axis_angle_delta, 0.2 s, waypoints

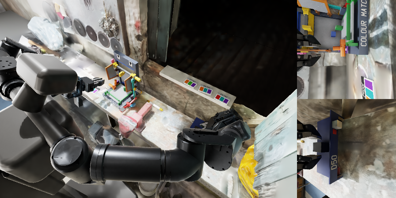R 505 -404 78, -4 49 -87, -100 -8 0, 39. L 361 217 142, 92 -1 -39, 1 100 -1, 17. Camera 12 -461 824, 48 41 -77, 65 -76 0

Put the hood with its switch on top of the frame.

right position: 0.0 0.2 -0.5; rotation: -0.38 0.92 -0.06 0.2; gripper: 4.0
left position: 0.0 0.0 0.0; gripper: 1.8
